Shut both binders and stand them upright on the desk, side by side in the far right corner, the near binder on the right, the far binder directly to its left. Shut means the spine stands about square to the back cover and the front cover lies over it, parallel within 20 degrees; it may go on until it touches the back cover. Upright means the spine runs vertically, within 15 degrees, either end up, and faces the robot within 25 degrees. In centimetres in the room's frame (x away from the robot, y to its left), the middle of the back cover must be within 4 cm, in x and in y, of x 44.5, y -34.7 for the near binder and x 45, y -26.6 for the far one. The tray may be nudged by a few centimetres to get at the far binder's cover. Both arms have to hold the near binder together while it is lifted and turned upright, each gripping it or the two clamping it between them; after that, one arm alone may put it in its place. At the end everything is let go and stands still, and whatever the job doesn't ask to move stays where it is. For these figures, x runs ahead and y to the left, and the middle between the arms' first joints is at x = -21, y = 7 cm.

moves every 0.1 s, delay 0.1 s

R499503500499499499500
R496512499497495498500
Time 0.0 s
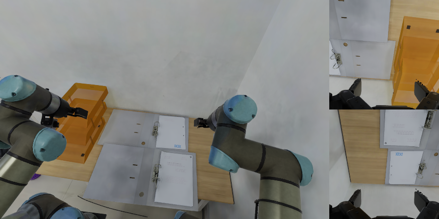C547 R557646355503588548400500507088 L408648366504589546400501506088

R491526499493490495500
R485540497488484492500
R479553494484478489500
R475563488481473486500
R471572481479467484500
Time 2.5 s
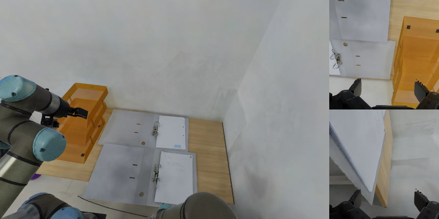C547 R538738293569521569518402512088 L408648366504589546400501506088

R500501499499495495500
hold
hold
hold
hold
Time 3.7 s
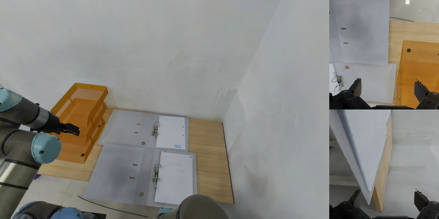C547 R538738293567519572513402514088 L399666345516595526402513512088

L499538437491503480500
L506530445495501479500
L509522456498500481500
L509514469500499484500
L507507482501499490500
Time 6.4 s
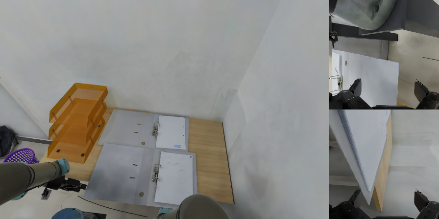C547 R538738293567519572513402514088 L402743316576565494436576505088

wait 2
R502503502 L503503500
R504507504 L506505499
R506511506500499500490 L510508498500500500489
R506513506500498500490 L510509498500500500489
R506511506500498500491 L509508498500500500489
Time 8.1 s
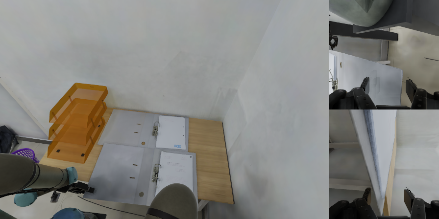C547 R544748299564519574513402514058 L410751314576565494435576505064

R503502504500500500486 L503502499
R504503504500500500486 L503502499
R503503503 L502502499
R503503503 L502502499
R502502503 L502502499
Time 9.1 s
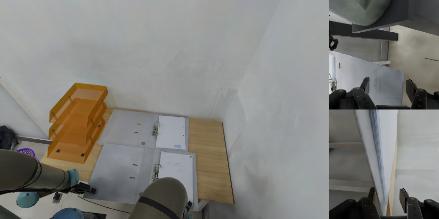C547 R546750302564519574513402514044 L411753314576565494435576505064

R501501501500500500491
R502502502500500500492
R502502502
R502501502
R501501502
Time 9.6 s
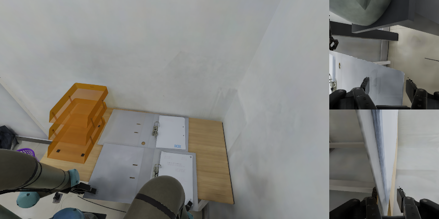C547 R547751302564519574513402514035 L411753314576565494435576505064

R502501502
R502502502
R502501502
R501501501500500500465
R500500500500500500465
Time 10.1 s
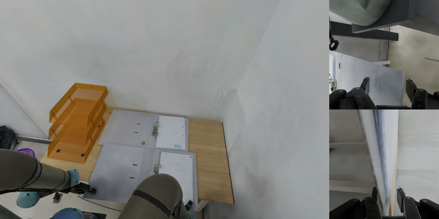C547 R547751303564519574513402514033 L412753314576565494435576505064

R500500500500500500467
R500500500500500500485
R500500501500501500489
R500500500500500500489
R500500500500500500489
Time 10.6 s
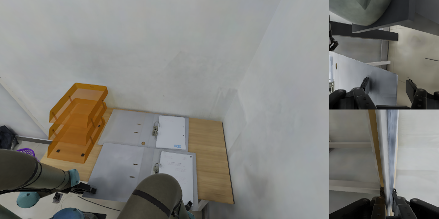C547 R547751303565519574513402514011 L412753314576565494435576505064

hold
hold
hold
hold
hold
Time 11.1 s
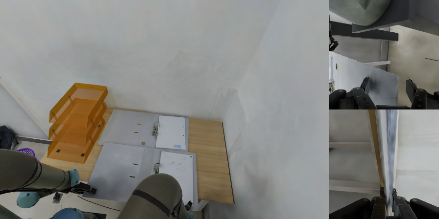C547 R547751303564519574513402514011 L412753314576565494435576505064

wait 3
L501488499
L501475499499500500500
L504454501497500500500
L507442503495500500500
L514435505493500501500
L519436506492500501500
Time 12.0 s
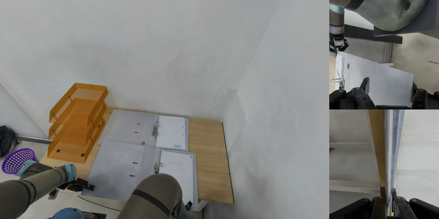C547 R548751303564519574513402514010 L414733314576564490435576500064

L525438506492500501500
L529439506493500500500
L536444503495500501500
L541448502497500501500
L548455500499500503500
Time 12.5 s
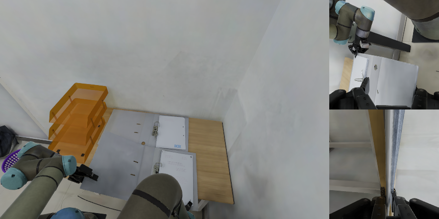C547 R548751303564519574513402514010 L428707316574565483434574492064

L553459501500501505500
L541473501500501504500
L525484501500501503500
L513492501
L514491501
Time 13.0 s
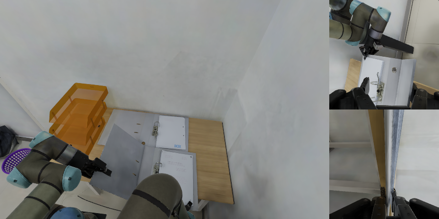C547 R547751303564519574513402514010 L444695316571568482430571493064

L515491501501500501500
L515492501
L514492501500500502500
L514492501
L510493501
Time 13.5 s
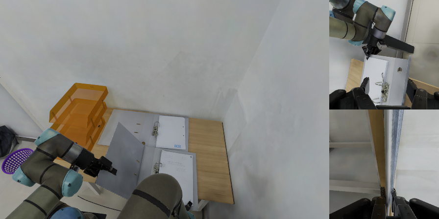C547 R547751303564519574513402514010 L451692316569570482428569493064

L511493501501500501500
L511493501
L515492501
L515492501500501501500
L516492501
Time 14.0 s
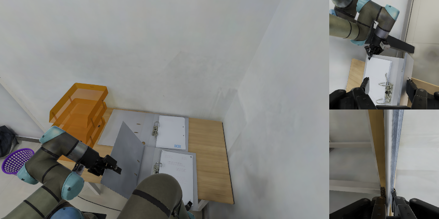C547 R547751303564519574513402514010 L457689316568571482427568493064

L515492501
L515492501501500501500
L515492501
L511494501
L511496502500500501500
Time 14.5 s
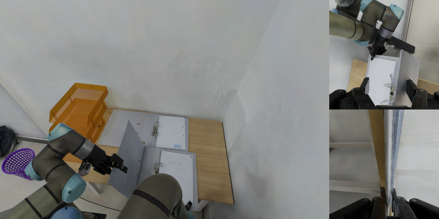C547 R547751303564519574513402514010 L463686316567572482426567494064

L513497502
L517497503
L516497502501500501500
L516497502
L517497502500500502500
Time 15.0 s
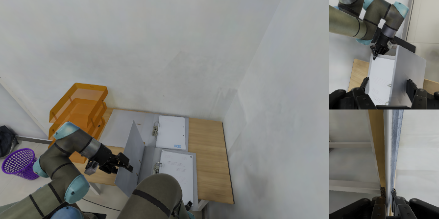C547 R547751303564519574513402514010 L469686317565574482424565494064

L517497503
L516497503500501502500
L515498503
L516499503
L516501503500500501500
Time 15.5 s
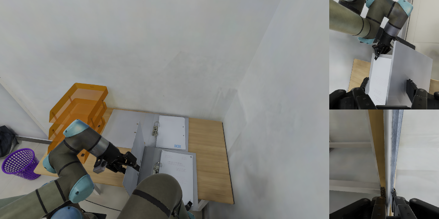C547 R547751303564519574513402514010 L477685318563575481423564495064

L517501503
L517500503501500502500
L517500504
L516500504
L516501504500500501500
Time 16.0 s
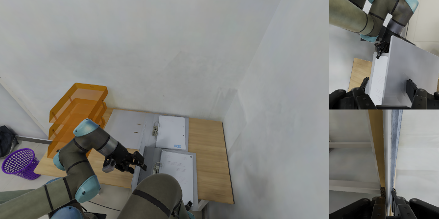C547 R547751303564519574513402514010 L484686319561577482421562495064

L511500502
L512501502
L512502503
L516503504
L516502505
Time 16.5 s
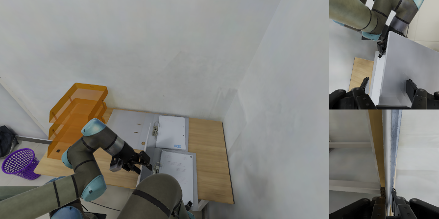C547 R547751303564519574513402514010 L490687320561577482421561495064

L516502504
L516502504500500501500
L516503504
L517502504
L511502503
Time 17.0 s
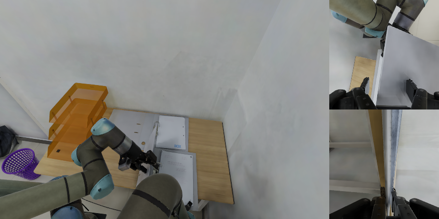C547 R547751303564519574513402514010 L497689322560578481420560495064

L511501503
L512502504
L516503504
L516504504
L516504504
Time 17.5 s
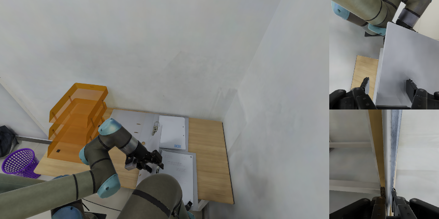C547 R547751303564519574513402514010 L503691323560578481420560495064

L516504504
L516504504
L516504504
L511502503
L510503503
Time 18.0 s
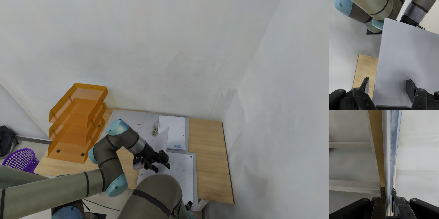C547 R547751303564519574513402514010 L510693325560578481420560495064

L511504503
L515506504
L516505504
L516505504
L515505504
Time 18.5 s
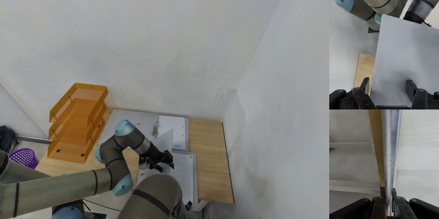C547 R547751303564519574513402514010 L515695326560578481420560495064

L515506504
L515506504
L511504503
L510505503
L510507503
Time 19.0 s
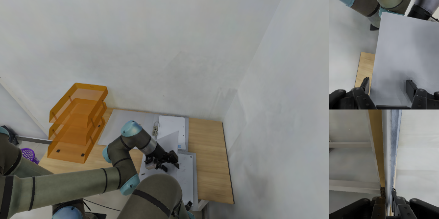C547 R547751303564519574513402514010 L521698327560578481420560495064

L513509504
L513509504
L513509504
L513509503
L513509504
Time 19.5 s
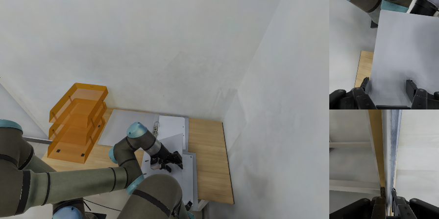C547 R547751303564519574513402514010 L527703329560578481420560495064

L513509504
L510511503
L508513502
L506515502
L505516502
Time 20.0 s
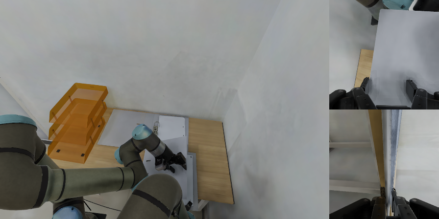C547 R547751303564519574513402514010 L531708330560578482420560495064

L505516502
L505516502
L505516502
L505515501
L504515500
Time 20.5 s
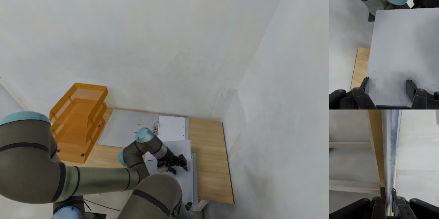C547 R547751303564519574513402514010 L533715331560578482420560495064

L503516500
L502517500
L503517500
L503517499
L503517499
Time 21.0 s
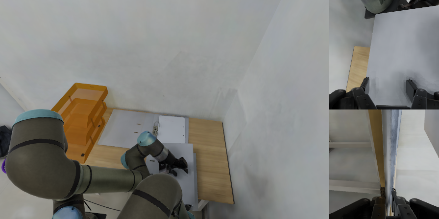C547 R547751303564519574513402514010 L535722331560578482420560495064

L502517500
L502516500
L496511496501500501494
L491507492502500501494
L488503489502500501494
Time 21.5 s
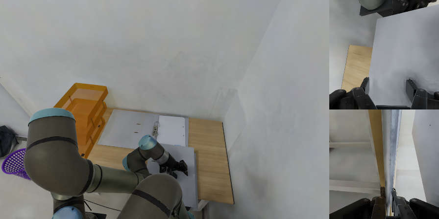C547 R547751303564519574513402514010 L534728329559579482420559496059

L490502491
L476488483503499502500
L463474475506498503500
L453463468508498504493
L454464469507498503493
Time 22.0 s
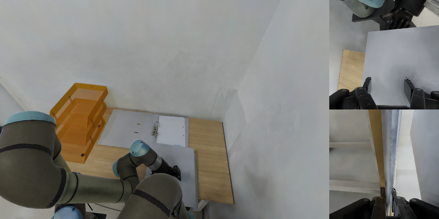C547 R547751303564519574513402514010 L521722321557582489418557498058

L453464469506498503490
L453464469506498503500
L453464469507498504493
L453464469507499504500
L454464469507499503493
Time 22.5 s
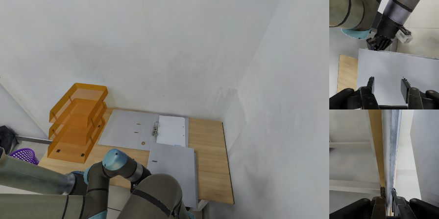C547 R547751303564519574513402514010 L500706307552586499414552502045

L454465470506498503500
L465472477505498502500
L475479483504499501500
L489490492
L496494496
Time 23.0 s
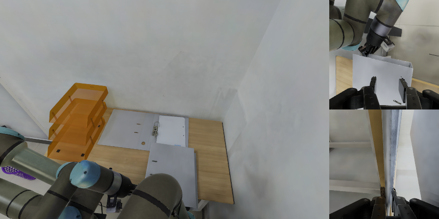C547 R547751303564519574513402514010 L485695297549587507413549504041

hold
hold
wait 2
L502505499500499502500
L505519496502498506500
L508538493505496512500
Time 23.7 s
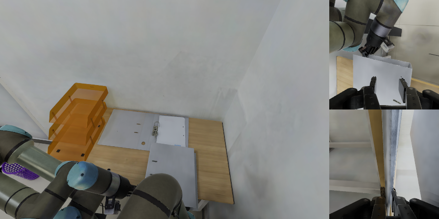C547 R547751303564519574513402514010 L485696297547588508412547503041

L508556490510494517500
L505566490515493519500
L501569492519493518500
L497565496523495515500
L494557501526496512500
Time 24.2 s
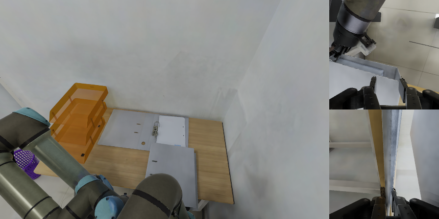C547 R547751303564519574513402514010 L487724293521592533402521502041

L494545505526498508500
L495533508524500504500
L497522508519502501500
L498512506512502500500
L499505503505501500500
